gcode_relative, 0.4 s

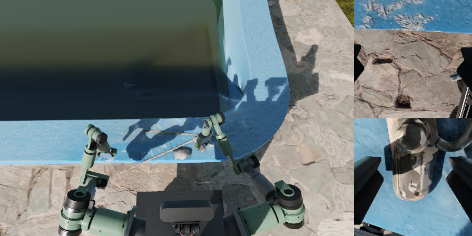R 480 -162 16, 0 0 -100, 44 -90 0, 55. L 399 450 100, -3 2 -100, -2 -100 -2, 75. Camera -86 40 1388, 50 -3 -87, -3 -100 1

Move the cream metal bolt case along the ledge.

T1 G91 G1 X0.2 Y-0.1 Z-2.6 A0.0 B0.0 C0.0 S56.9
